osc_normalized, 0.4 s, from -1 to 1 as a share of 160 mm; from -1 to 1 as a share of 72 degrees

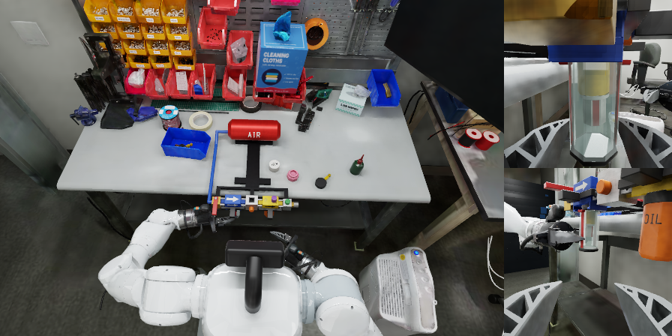R 299 -53 -76, 56 83 0, 83 -56 0, 44. L 395 88 -58, 23 -97 0, -97 -23 1, 39. Camera -143 2 1061, 56 2 -83, 5 -100 1

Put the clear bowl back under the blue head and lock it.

[0.000, 0.000, 0.000, 0.000, 0.000, 0.000, -0.18, 0.000, 0.003, -0.053, 0.000, 0.000, 0.000, 1.00]
